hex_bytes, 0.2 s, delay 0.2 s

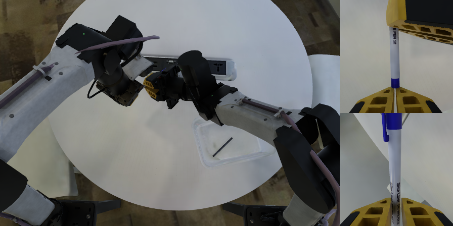R -70 624 290, -83 47 31, 20 76 -61, 8. L -120 592 240, 10 99 1, 80 -7 -59, 0. Camera 725, -1 95 31, 100 1 0

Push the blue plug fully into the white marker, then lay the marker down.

7FD8037FE8067EB80DFFF8138007F6800807800FFF
